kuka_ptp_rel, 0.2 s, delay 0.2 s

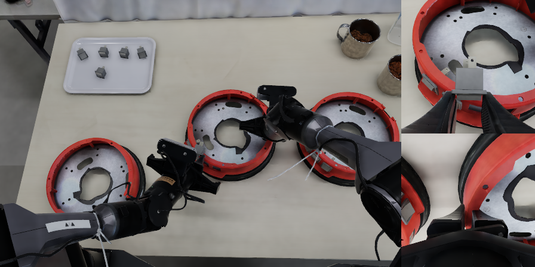R joints 35 110 -64 -16 37 50, 338 -104 63, 27 -2 -96, 5 100 0, 8. L joints -60 87 -25 -71 -28 41, 245 76 113, 70 -29 -65, -36 -93 3, 23. Camera 0 1 853, 38 8 -92, 6 -100 -7

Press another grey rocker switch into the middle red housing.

R: PTP_REL {A1 0.18, A2 0.07, A3 -0.10, A4 -0.37, A5 0.24, A6 0.39}
R: GRIP(0.0)
L: PTP_REL {A1 -1.53, A2 2.65, A3 1.50, A4 3.05, A5 -1.20, A6 -5.06}
L: GRIP(16.7)
